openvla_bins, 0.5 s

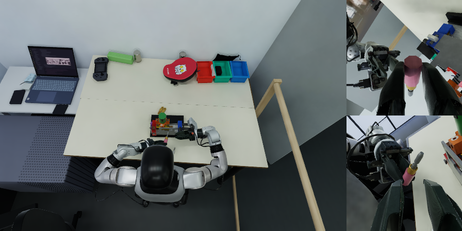R 21 106 1023, -99 12 9, 3 -48 88, 23. L -48 148 1039, 90 -10 43, -44 -29 85, 17. Camera 1126, 2 -48 -88

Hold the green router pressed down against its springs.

125 102 118 164 143 112 206 125 133 128 91 136 113 0
